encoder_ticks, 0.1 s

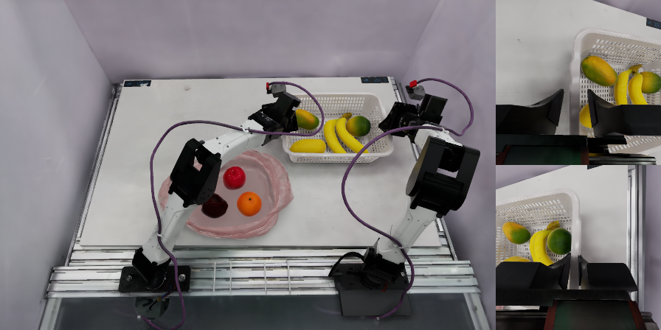R joints -24 109 70 -3 -29 -2, 471 -420 96, 79 18 -58, 1 -96 -29, 14. L joints -43 138 117 -21 -24 -38, 492 -88 88, 77 -17 -62, -1 -97 25, 50. Camera -181 10 958, 51 3 -86, -1 -100 -3
1778,3292,2848,2016,1717,2027,14,1561,3622,3377,1814,1780,1611,50

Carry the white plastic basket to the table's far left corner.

1777,3294,2847,2016,1720,2031,0,1565,3637,3394,1838,1782,1615,10
